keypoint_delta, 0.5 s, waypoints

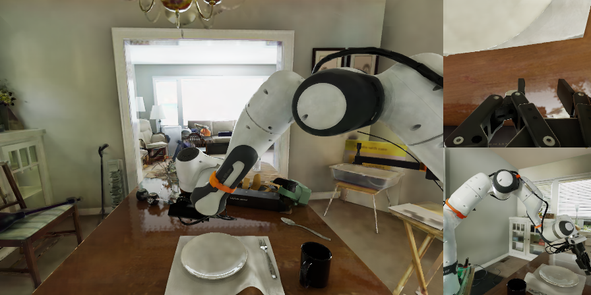R -101 443 763, 0 89 46, -99 -7 14, 44. Camera 514, 0 20 98, 100 1 0

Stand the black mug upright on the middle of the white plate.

R656429432490520436508516466
